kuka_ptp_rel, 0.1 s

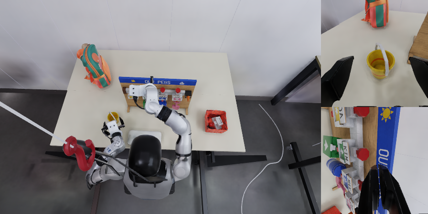R joints -137 -25 80 32 21 57 62, 387 34 328, 69 18 -71, 71 2 70, 0. L joints 2 47 -6 -49 -59 26 69, 277 242 118, 87 40 -28, 41 -91 -2, 80. Camera -107 -45 1069, 46 1 -89, 4 -100 1

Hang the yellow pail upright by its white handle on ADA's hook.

L: PTP_REL {A1 6.10, A2 1.83, A3 4.27, A4 1.63, A5 0.49, A6 -3.60, A7 -9.34}
L: GRIP(80.7)
